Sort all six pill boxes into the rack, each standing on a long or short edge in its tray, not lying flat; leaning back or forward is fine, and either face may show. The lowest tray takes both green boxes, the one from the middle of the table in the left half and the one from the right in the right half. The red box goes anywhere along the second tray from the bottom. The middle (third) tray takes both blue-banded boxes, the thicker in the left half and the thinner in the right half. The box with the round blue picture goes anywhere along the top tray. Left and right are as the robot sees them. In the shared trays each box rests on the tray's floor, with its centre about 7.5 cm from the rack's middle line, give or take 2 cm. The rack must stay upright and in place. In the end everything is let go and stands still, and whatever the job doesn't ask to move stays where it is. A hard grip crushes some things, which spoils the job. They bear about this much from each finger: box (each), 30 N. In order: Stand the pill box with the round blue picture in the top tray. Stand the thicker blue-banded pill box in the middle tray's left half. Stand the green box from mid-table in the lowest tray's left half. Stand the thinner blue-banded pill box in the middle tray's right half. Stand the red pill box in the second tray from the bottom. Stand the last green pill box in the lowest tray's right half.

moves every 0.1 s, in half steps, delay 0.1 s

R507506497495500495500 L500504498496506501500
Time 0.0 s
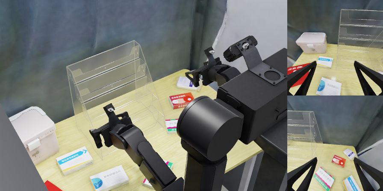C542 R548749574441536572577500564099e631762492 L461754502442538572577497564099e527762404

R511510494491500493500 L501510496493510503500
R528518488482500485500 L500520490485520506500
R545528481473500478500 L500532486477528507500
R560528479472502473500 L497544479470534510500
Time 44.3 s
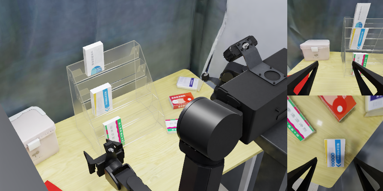C542 R577796577485599508545500589099e636756513 L455770491440500580580499560089e517755385

hold
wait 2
R498510502
R495520503
R493542503
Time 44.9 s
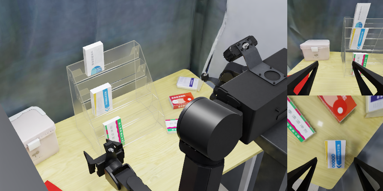C542 R577797577484598508545501589099e635756514 L455770491440500580580499560089e517755385

R490556502500496498500e505492519
R490560497496496497500e507490521
R500556498497494491500
R509544507501498492500
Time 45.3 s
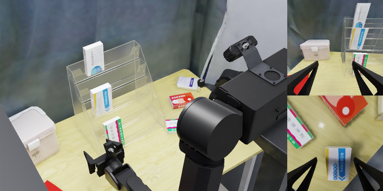C542 R573807577481598507544503590099e634755515 L455770491440500580580499560089e517755385

R503538505
R506528501501498494500
R506520499499498494500
R504510501501498496495
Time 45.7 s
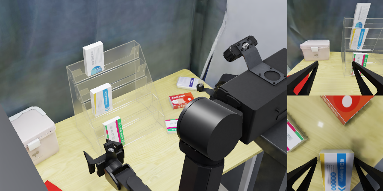C542 R573813578482598506545502590099e633755517 L455770491440500580580499560089e517755385

R504504503503496496495
R504502501503496496492
R506502501503498496492
R506502501503498496492
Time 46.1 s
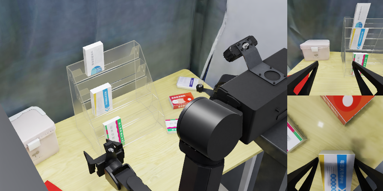C542 R573814578482598506544502590088e633755517 L455770491440500580580499560089e517755385

R506502501501498496492
R506502501501498496492
R506502503500498498492
R504500503500500498492
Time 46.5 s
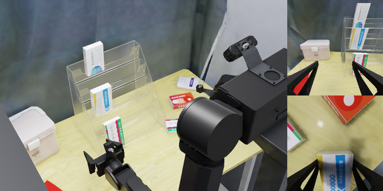C542 R573814578483598507544502590078e633755518 L455770491440500580580499560089e517755385

R506500503500500498495
R502502500500500500495
R502494500500500500506
R504488499
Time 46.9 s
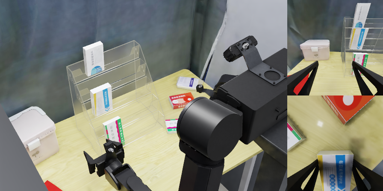C542 R573814578483598507543501590078e634755518 L455770491440500580580499560089e517755385

R504464499505502505500
R506442499509504509500
R504422499516506517500
R508418501519508519500
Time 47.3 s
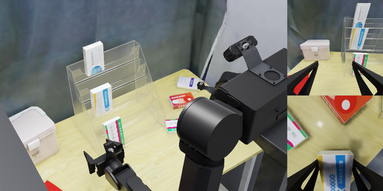C542 R574808578482598509544500590078e636755516 L455770491440500580580499560089e517755385

R506434499515504519500e538498476
R504450499510502514500e532494487
R506472499507500505500
R497484493
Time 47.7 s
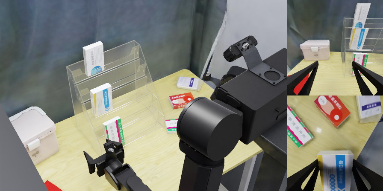C542 R576797579474595519547496588078e641755513 L455770491440500580580499560089e517755385

R496494489
R496496489
R496494489
R498494490
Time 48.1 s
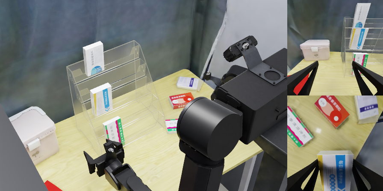C542 R576797579474595519547495588078e642754512 L455770491440500580580499560089e517755385

R499496494
R496498497
R496498497
R496498497
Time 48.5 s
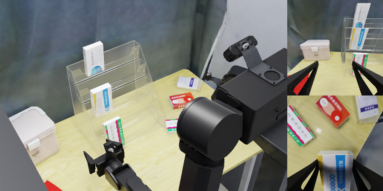C542 R576796578474595519547495588078e642755512 L455770491440500580580499560089e517755385

hold
hold
hold
hold
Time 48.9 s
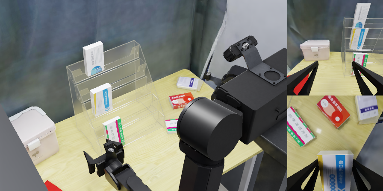C542 R575796578473594519547496588078e642755511 L455770491440500580580499560089e517755385

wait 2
R490492500504502501500
R478484501506504501500
R450462498516506500500
R427444501522508501500
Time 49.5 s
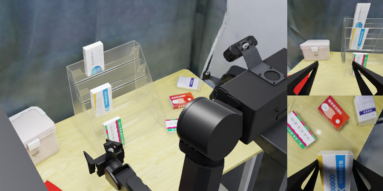C542 R573795578474594523550493586078e639756510 L455770491440500580580499560089e517755385

R392424493527504506500
R376410501533506507500
R372402501535506507500
R377404497535506507500
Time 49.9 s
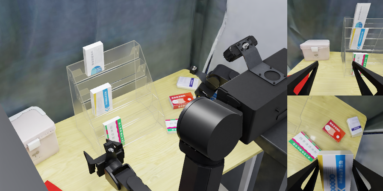C542 R556783577476587542558477579078e626760507 L455770491440500580580499560089e517755385

R379408496533506507500
R379408496533508507500
R380404494535504511500
R382408488532500515500
